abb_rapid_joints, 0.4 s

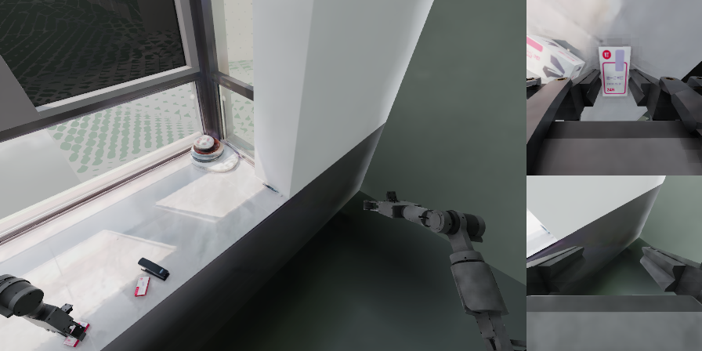R joints 108 -83 -65 -81 13 52 -10, 752 -455 237, 76 0 -65, 2 -100 3, 74. L joints 97 71 -81 -81 -27 68 -9, 357 606 21, -1 0 -100, -20 -98 0, 38. Torso joints 117. Base. Camera 104 -2 970, 74 -1 -68, 0 -100 1
T_ROB_R: MoveAbsJ [107.7,-83.2,-65.2,-81.2,12.8,52.2,-9.5], vmax, fine, tool0;
T_ROB_R: g_MoveTo 74.2;
T_ROB_L: MoveAbsJ [97.3,71.0,-80.6,-80.8,-27.0,68.3,-9.5], vmax, fine, tool0;
T_ROB_L: g_MoveTo 38.0;
Set_torso [117.0];
Set_base [0.0,0.0,0.0];

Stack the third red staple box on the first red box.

T_ROB_L: MoveAbsJ [99.3,68.6,-81.8,-89.5,-28.2,74.3,-11.8], vmax, fine, tool0;
T_ROB_L: g_MoveTo 36.1;
